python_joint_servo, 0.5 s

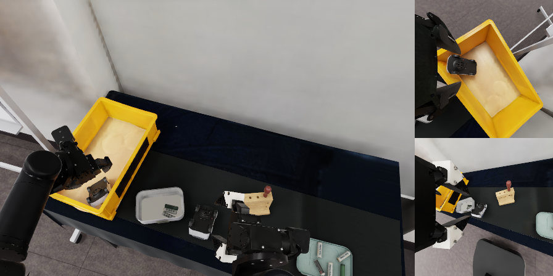R joints -23 -20 62 -113 -133 -53 -66, 429 74 220, 29 39 -87, -92 -14 -37, 83. L joints -19 34 -1 -56 87 47 57, 455 513 145, 15 21 -97, 80 -60 0, 82. Camera 179 20 1058, 51 17 -84, 31 -95 0
right.servo_j([-0.407, -0.348, 1.084, -1.978, -2.320, -0.932, -1.150])
right.gripper.move(0.083)
left.servo_j([-0.339, 0.585, -0.010, -0.978, 1.522, 0.827, 0.990])
left.gripper.move(0.082)

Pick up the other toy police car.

right.servo_j([-0.684, -0.518, 1.122, -1.915, -2.741, -0.761, -1.179])
left.gripper.move(0.083)
